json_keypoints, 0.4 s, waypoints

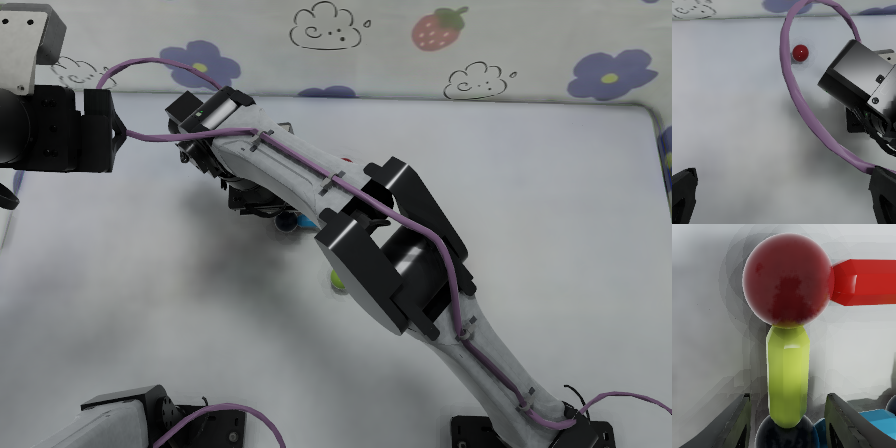R 328 103 30, 10 -20 -97, 2 -98 20, 37. L 279 271 317, 47 -1 -88, -3 -100 0, 90. Camera 45 -3 726, 34 4 -94, 4 -100 -3
{"right": {"points": [315.8, 126.9, 146.7, 327.2, 131.1, 24.0, 328.3, 74.9, 35.5]}, "left": {"points": [222.6, 272.3, 422.7, 277.1, 216.2, 316.5, 280.2, 325.7, 316.7]}}

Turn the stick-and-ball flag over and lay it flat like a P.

{"right": {"points": [323.9, 121.5, 139.9, 340.2, 130.6, 18.1, 340.7, 75.0, 27.0]}}
